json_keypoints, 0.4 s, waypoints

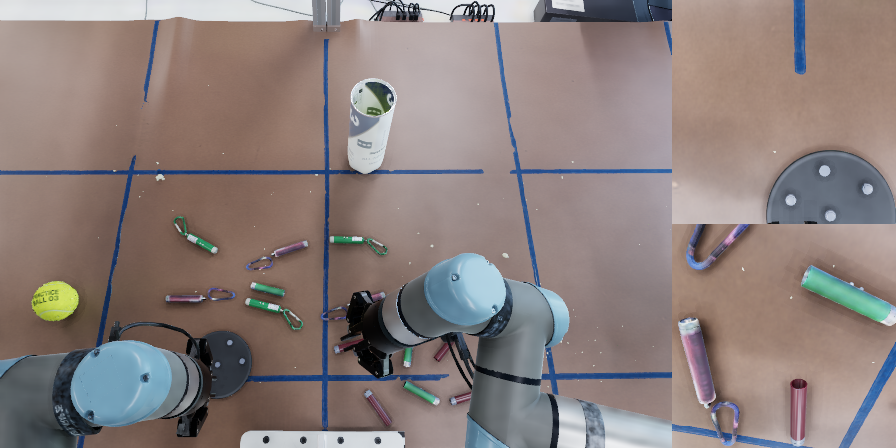R 256 -50 51, -10 41 -91, -97 -24 0, 15. L 191 182 51, -1 0 -100, 100 -2 -1, 22. Camera 186 -20 795, 35 -1 -94, -2 -100 1
{"right": {"points": [267.7, -98.3, 159.8, 273.1, -45.4, 50.8, 239.3, -53.8, 50.7]}, "left": {"points": [192.0, 181.6, 171.0, 212.3, 181.2, 50.9, 170.3, 182.0, 51.1]}}

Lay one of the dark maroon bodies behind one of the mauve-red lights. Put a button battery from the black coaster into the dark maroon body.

{"right": {"points": [265.1, -98.6, 159.5, 270.5, -45.2, 50.8, 236.1, -53.9, 50.6]}, "left": {"points": [192.0, 181.6, 171.0, 212.5, 181.2, 50.8, 170.1, 182.0, 51.1]}}
